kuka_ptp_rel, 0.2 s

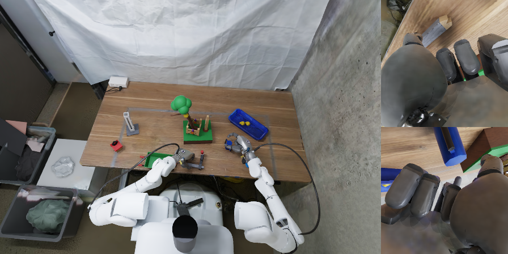R joints -76 -46 -5 -106 -12 7 -2, 511 -204 91, 29 69 -66, -95 29 -12, 50, tips -35 -137 237, -31 -197 238, -7 -141 131, 15 -145 126, 32 -145 125. L joints 60 46 42 -133 56 26 -37, 362 21 42, -6 -18 -98, 99 -14 -4, 40, tips -50 137 239, -50 186 239, -17 134 146, 1 139 144, 16 149 121. Camera -128 5 1299, 51 3 -86, 8 -100 2

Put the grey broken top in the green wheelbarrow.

R: GRIP(52.8)
L: PTP_REL {A1 0.11, A2 -0.50, A3 0.75, A4 1.22, A5 0.92, A6 -0.16, A7 0.91}
L: GRIP(39.9)
